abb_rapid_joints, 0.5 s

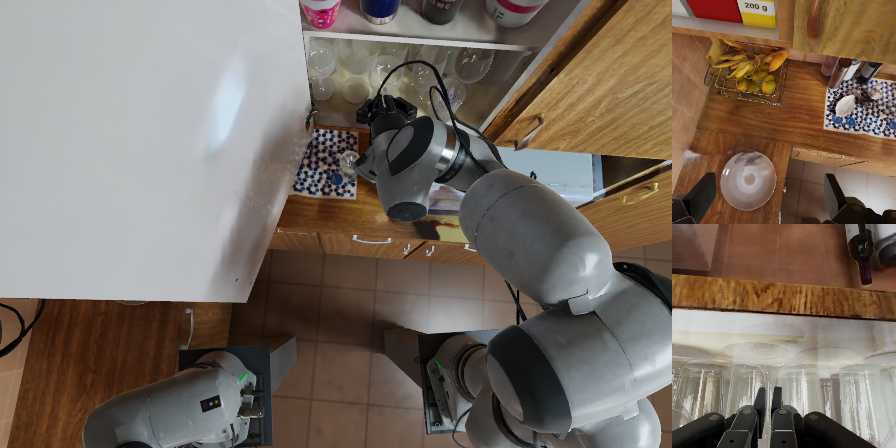R joints 50 5 -32 -132 -138 158 -29, 618 -129 620, 88 0 -48, 0 100 0, 10. L joints 13 -50 24 -153 5 130 29, 345 526 760, 47 1 -88, 2 -100 0, 89. Camera 160 4 1496, 19 -1 -98, -6 -100 0
T_ROB_R: MoveAbsJ [50.1,5.3,-32.4,-131.9,-137.9,158.2,-29.4], vmax, fine, tool0;
T_ROB_R: g_MoveTo 9.7;
T_ROB_L: MoveAbsJ [13.3,-50.3,24.1,-153.2,5.0,129.8,29.3], vmax, fine, tool0;
T_ROB_L: g_MoveTo 88.9;

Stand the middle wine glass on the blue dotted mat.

T_ROB_R: MoveAbsJ [53.2,-4.2,-30.1,-142.7,-130.6,151.1,-36.8], vmax, fine, tool0;
T_ROB_R: g_MoveTo 0.0;
